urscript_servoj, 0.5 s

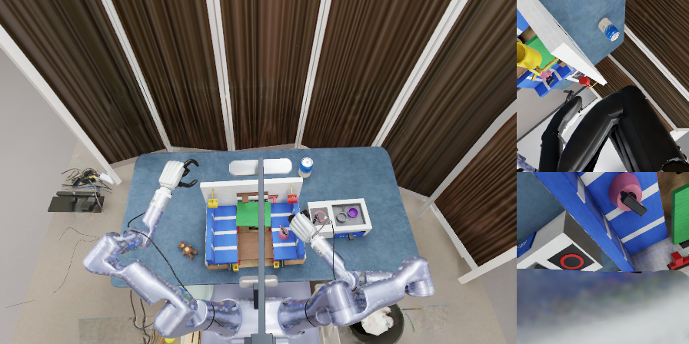R joints 17 -67 20 -129 102 -50 77, 359 -189 223, 50 -13 -85, 48 86 15, 57, tips -21 86 132, -33 132 147, -31 77 88, -46 80 76, -61 81 63. L joints -50 -52 0 -92 70 74 -28, 504 232 377, 20 -87 -45, 78 -13 61, 51, tips 21 88 122, 42 131 141, 32 81 73, 48 82 65, 64 82 55. Camera -92 9 1389, 51 -2 -86, -3 -100 0
servoj([0.2953, -1.1667, 0.3492, -2.2468, 1.7728, -0.8704, 1.3491]) # right
rq_move(117) # right
set_thumb([-0.021, 0.086, 0.132]) # right
set_index([-0.033, 0.132, 0.147]) # right
set_middle([-0.031, 0.077, 0.088]) # right
set_ring([-0.046, 0.080, 0.076]) # right
set_little([-0.061, 0.081, 0.063]) # right
servoj([-0.8735, -0.9027, 0.0011, -1.6038, 1.2234, 1.2943, -0.4816]) # left
rq_move(132) # left
set_thumb([0.021, 0.088, 0.122]) # left
set_index([0.042, 0.131, 0.141]) # left
set_middle([0.032, 0.081, 0.073]) # left
set_ring([0.048, 0.082, 0.065]) # left
set_little([0.064, 0.082, 0.055]) # left

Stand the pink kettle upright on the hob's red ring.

servoj([0.2661, -1.4467, 0.2286, -2.2479, 1.8127, -0.9266, 0.9012]) # right
rq_move(98) # right
set_index([-0.033, 0.131, 0.147]) # right
rq_move(124) # left
